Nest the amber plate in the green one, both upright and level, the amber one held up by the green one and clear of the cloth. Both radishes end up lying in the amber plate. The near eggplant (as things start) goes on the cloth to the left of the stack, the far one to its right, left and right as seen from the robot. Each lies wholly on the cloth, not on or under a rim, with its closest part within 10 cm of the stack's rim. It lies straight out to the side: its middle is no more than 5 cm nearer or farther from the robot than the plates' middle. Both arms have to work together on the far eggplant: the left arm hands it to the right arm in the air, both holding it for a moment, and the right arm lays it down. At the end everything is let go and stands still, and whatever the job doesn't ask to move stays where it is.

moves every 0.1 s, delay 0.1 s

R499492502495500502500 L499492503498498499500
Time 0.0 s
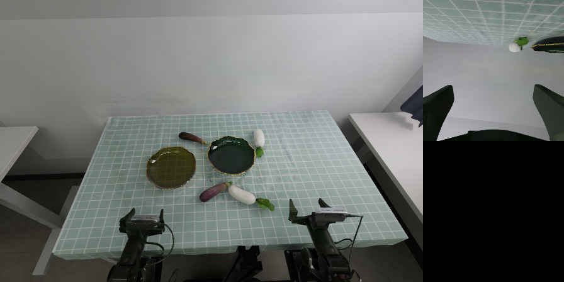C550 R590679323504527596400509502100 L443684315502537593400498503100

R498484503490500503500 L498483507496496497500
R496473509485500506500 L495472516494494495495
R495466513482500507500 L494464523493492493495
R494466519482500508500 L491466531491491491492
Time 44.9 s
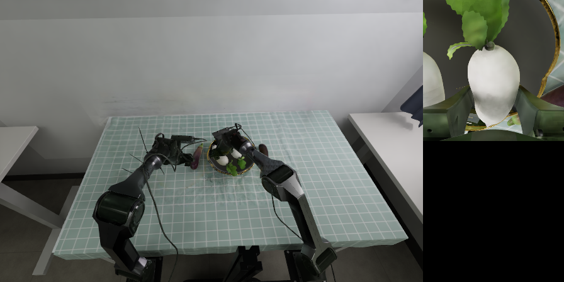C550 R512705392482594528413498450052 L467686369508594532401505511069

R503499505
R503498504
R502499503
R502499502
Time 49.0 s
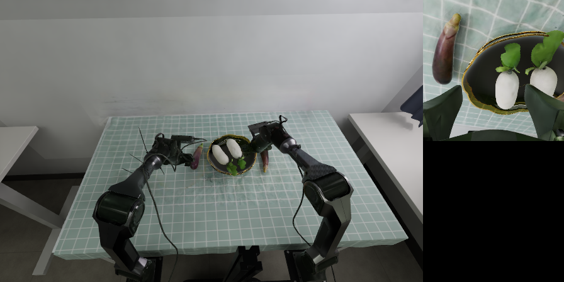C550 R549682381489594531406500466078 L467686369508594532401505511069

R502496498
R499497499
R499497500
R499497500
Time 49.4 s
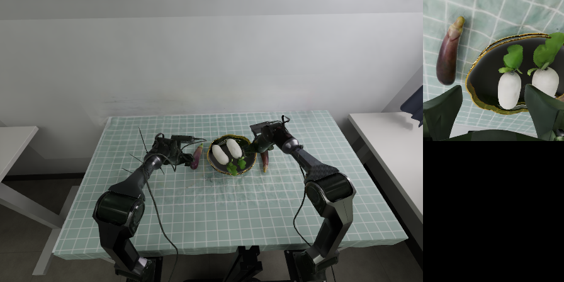C550 R550681380489594531406500466078 L467686369508594532401505511069

R499497500
R499498500
R499498501
hold
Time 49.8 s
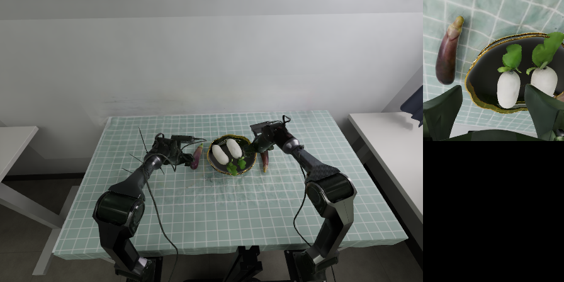C550 R550681380488594531406499466078 L467686369508594532401505511069

hold
hold
hold
hold
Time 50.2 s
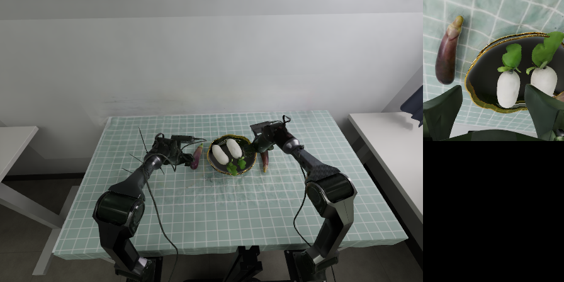C550 R550681380487594532406499466078 L467686369508594532401505511069

hold
hold
hold
hold
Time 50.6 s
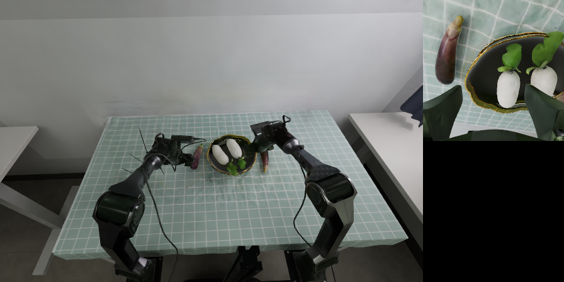C550 R550681380487594532406499466078 L467686369508594532401505511069

hold
hold
hold
hold
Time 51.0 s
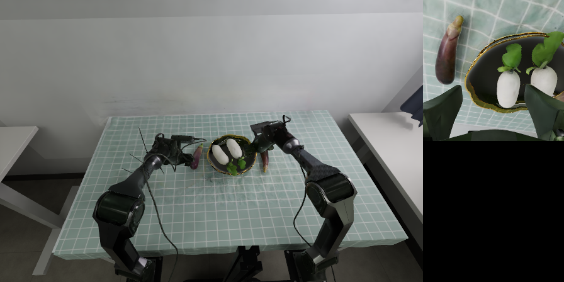C550 R550681380487594532406499466078 L467686369508594532401505511069

done
